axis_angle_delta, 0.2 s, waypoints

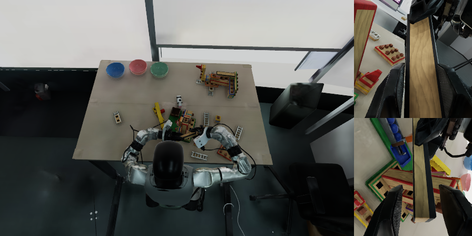R 252 -100 183, 23 74 -64, 52 46 72, 39. L 237 -50 167, -6 -100 2, -82 7 57, 31. Camera -180 -18 1139, 48 0 -88, 4 -100 2

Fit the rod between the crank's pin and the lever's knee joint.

right position: 0.1 0.6 -0.4; rotation: -0.49 -0.01 0.87 0.3; gripper: 4.0
left position: 0.0 0.0 0.1; rotation: 0.78 -0.36 0.52 0.5; gripper: 0.0
